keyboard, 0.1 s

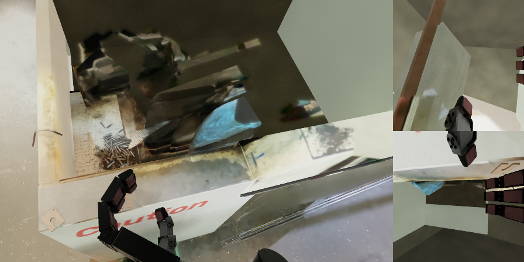R -16 679 181, -31 78 53, -50 -62 61, 73, tips -29 89 164, -14 166 190, -18 189 166, -16 209 138. L -599 613 -97, -22 61 76, 18 79 -58, 122, tips -34 -91 164, 69 -223 214, 64 -250 188, 61 -267 155. Camera 700, 12 86 49, 99 -14 0

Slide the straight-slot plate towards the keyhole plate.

R> f1 w1 x1
